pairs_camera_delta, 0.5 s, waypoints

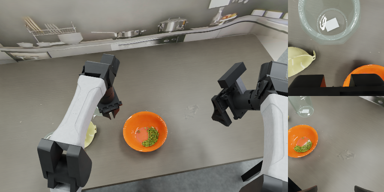R 258 51 711, -47 4 88, 70 -59 40, 74. L -118 76 788, -7 41 91, 92 -34 22, 11. Camera 824, 0 -58 -82

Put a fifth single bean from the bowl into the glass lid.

R: position x=+0 y=+0 z=+0 rotation rx=+0.1 ry=+0.0 rz=+0.0 | L: position x=+108 y=+9 z=+43 rotation rx=+4.2 ry=+1.1 rz=+3.6
